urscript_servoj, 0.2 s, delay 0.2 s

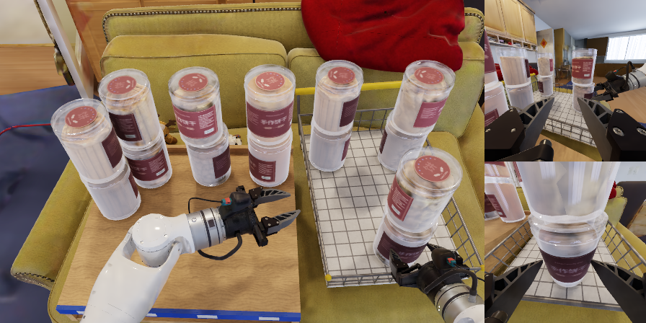R joints -124 -65 114 -116 24 27 19, 436 -343 136, 88 13 -46, 14 -99 0, 87. L joints 72 -64 -63 -87 -28 6 -48, 494 -64 250, 33 -94 -7, -94 -33 0, 42. Camera 4 -1 966, 65 4 -76, 1 -100 -4
servoj([-2.1674, -1.1392, 1.9900, -2.0329, 0.4203, 0.4690, 0.3327]) # right
rq_move(0) # right
servoj([1.2564, -1.1178, -1.1048, -1.5251, -0.4917, 0.0999, -0.8343]) # left
rq_move(132) # left

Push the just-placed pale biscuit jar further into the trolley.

servoj([-1.9983, -1.1923, 1.8409, -1.9897, 0.3624, 0.6078, 0.1626]) # right
rq_move(21) # right
servoj([1.4080, -0.9562, -1.2432, -1.6032, -0.5544, 0.0737, -0.8336]) # left
rq_move(228) # left
